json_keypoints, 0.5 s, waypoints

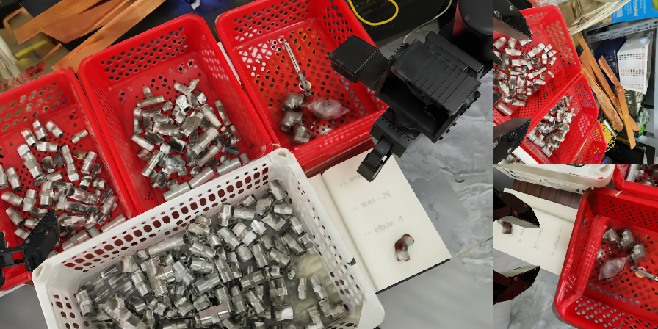R 378 -227 112, -3 -3 -100, 58 -82 1, 37. L 382 322 183, 79 -26 -56, -31 -95 0, 82. Camera 164 31 806, 33 -5 -94, -16 -99 0
{"right": {"points": [381.9, -222.7, 231.8, 361.7, -203.2, 111.7, 394.7, -249.9, 112.1]}, "left": {"points": [287.0, 352.6, 250.3, 365.8, 272.9, 183.6, 397.4, 370.3, 183.2]}}

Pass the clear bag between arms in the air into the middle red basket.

{"right": {"points": [508.5, -196.8, 221.5, 480.9, -188.0, 101.4, 535.4, -209.2, 101.6]}}
